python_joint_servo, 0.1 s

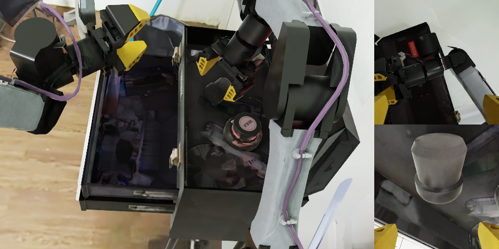R joints -3 126 108 -76 -17 46, 411 -207 78, -5 29 -96, -77 -62 -15, 68. L joints -21 100 45 65 40 -83, 386 -33 239, 48 -87 13, -26 0 97, 83. Camera -121 -3 700, 55 -17 -82, -9 -99 14
right.servo_j([-0.060, 2.194, 1.877, -1.323, -0.290, 0.808])
right.gripper.move(0.068)
left.servo_j([-0.368, 1.753, 0.787, 1.138, 0.691, -1.452])
left.gripper.move(0.083)

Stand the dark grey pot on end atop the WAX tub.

right.servo_j([-0.062, 2.200, 1.877, -1.320, -0.285, 0.810])
left.gripper.move(0.084)
